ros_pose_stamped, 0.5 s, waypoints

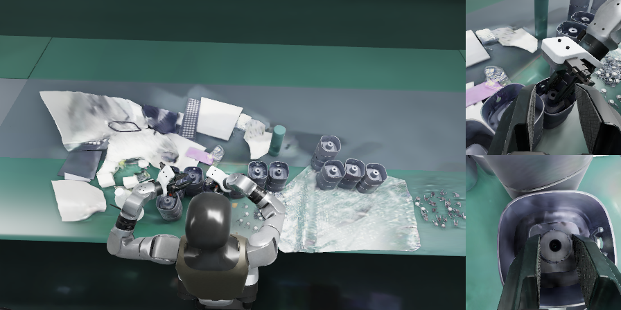R 312 34 79, 26 59 -77, 91 -42 -2, 24. L 269 115 224, 53 -77 -34, -82 -57 3, 30. Camera -197 -50 1141, 53 0 -85, 3 -100 2
right_pose: {position: {x: 0.3121, y: 0.0343, z: 0.0788}, orientation: {x: -0.794, y: -0.503, z: -0.284, w: 0.190}}
right_gripper: {position: 0.0241}
left_pose: {position: {x: 0.2694, y: 0.1150, z: 0.2242}, orientation: {x: 0.730, y: -0.372, z: 0.504, w: 0.274}}
left_gripper: {position: 0.0298}

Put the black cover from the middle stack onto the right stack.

right_pose: {position: {x: 0.3176, y: 0.0087, z: 0.1418}, orientation: {x: -0.764, y: -0.550, z: -0.268, w: 0.203}}
right_gripper: {position: 0.0118}
left_pose: {position: {x: 0.2692, y: 0.1149, z: 0.2240}, orientation: {x: 0.730, y: -0.372, z: 0.503, w: 0.275}}
left_gripper: {position: 0.0294}
